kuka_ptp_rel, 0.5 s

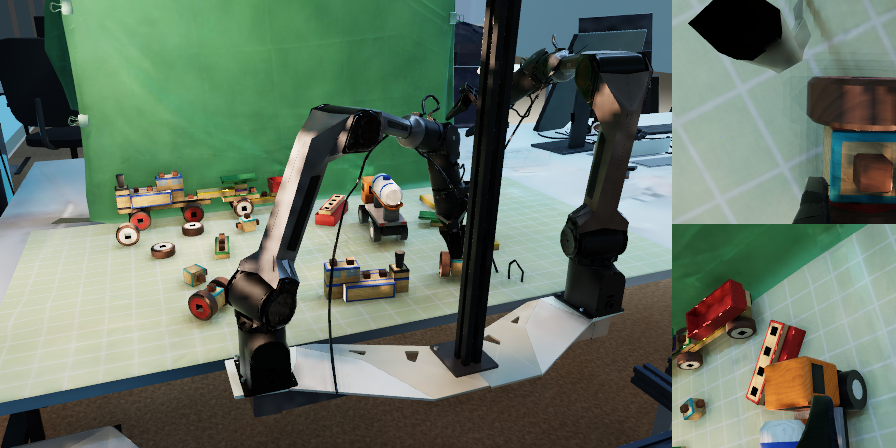R joints -14 85 -72 49 48 -12, 417 -273 258, 70 38 -61, -15 -76 -64, 59. L joints -64 120 -98 -12 65 58, 163 -128 69, -12 -21 -97, -88 47 1, 52. Camera -689 424 499, 88 -31 -36, -33 -94 0

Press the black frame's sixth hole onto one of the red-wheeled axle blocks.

R: PTP_REL {A1 0.49, A2 7.75, A3 -5.04, A4 -8.57, A5 -4.71, A6 3.55}
R: GRIP(57.6)
L: PTP_REL {A1 0.00, A2 0.00, A3 -0.13, A4 0.00, A5 0.10, A6 -0.05}
L: GRIP(52.4)
